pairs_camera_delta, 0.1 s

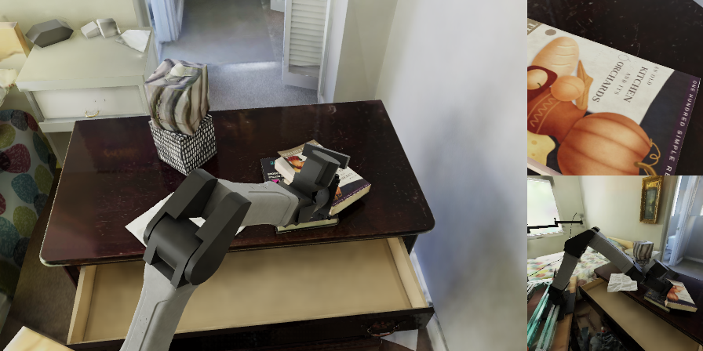R 128 70 1021, 37 -11 93, 89 33 -31, 7. Camera 860, 0 -67 -74

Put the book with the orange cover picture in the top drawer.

position x=-3 y=+2 z=+1 rotation rx=-0.5 ry=-0.7 rz=+0.3 grip=+1
